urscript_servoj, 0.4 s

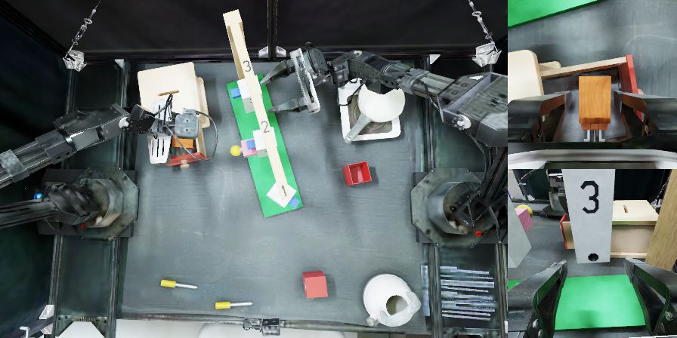R joints -52 32 11 -79 -70 47, 265 8 137, -30 95 -11, 96 29 -2, 63. L joints 44 -14 46 -20 43 55, 166 228 88, -1 -35 -94, -100 -1 1, 48. Camera 3 2 851, 11 5 -99, 1 -100 -5
servoj([-0.9002, 0.5585, 0.1992, -1.3765, -1.2248, 0.8117]) # right
rq_move(6) # right
servoj([0.7625, -0.2437, 0.7982, -0.3495, 0.7573, 0.9611]) # left
rq_move(67) # left

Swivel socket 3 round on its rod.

servoj([-0.8229, 0.5920, 0.1383, -1.3201, -1.1590, 0.8281]) # right
rq_move(14) # right
servoj([0.7635, -0.2457, 0.8145, -0.3375, 0.7503, 0.9555]) # left
rq_move(152) # left
